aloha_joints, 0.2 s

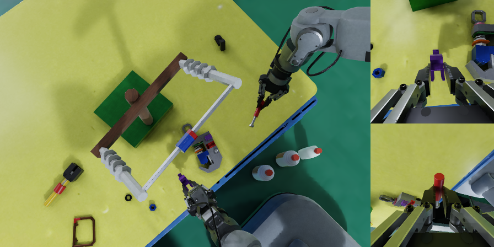R joints -142 -42 75 74 -139 -18 60, 468 -240 85, -20 45 -87, -92 -39 1, 13. L joints -10 -50 86 -120 -105 -12 -70, 443 103 55, 63 -2 -77, -5 -100 -2, 21. Camera 463 91 957, 14 -13 -98, -67 -74 0
[-0.171, -0.869, 1.504, -2.088, -1.839, -0.218, -1.220, 0.21, -2.473, -0.740, 1.305, 1.294, -2.426, -0.314, 1.051, 0.13]

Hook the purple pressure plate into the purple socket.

[-0.211, -0.923, 1.447, -2.075, -1.970, -0.127, -1.218, 0.00, -2.405, -0.710, 1.315, 1.404, -2.385, -0.170, 1.021, 0.00]
